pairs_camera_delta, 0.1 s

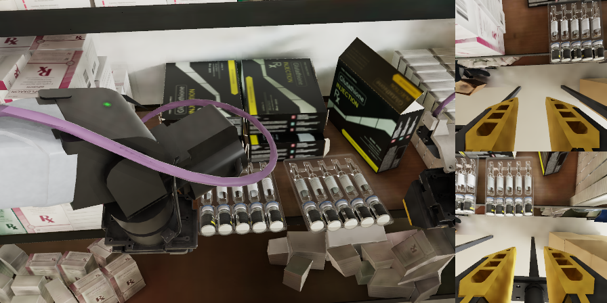R 275 80 515, -5 40 91, 99 -9 10, 35. L -90 106 494, -7 39 92, 100 1 8, 36. Camera 569, 0 -71 -71

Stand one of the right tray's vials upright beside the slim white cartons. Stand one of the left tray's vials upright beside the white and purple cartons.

R: position x=-5 y=+1 z=+19 rotation rx=-0.1 ry=+1.3 rz=+0.7 grip=-8 | L: position x=+33 y=-8 z=+13 rotation rx=-0.2 ry=+0.8 rz=-2.3 grip=-8
